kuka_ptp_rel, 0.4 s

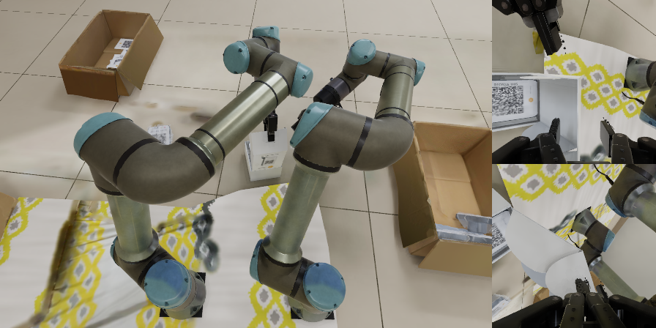R joints 65 -55 65 -30 -65 -122, 495 -165 275, -61 73 -30, -65 -24 72, 0. L joints 53 -73 75 -73 -109 -133, 448 -72 287, -45 -8 -89, -87 -16 46, 49. Camera -126 -11 1005, 54 2 -84, 2 -100 -1

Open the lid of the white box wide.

R: PTP_REL {A1 -0.10, A2 0.06, A3 0.13, A4 -0.41, A5 -0.05, A6 1.20}
R: GRIP(0.1)
L: PTP_REL {A1 0.06, A2 0.01, A3 1.05, A4 -0.50, A5 -0.60, A6 0.28}
L: GRIP(48.6)
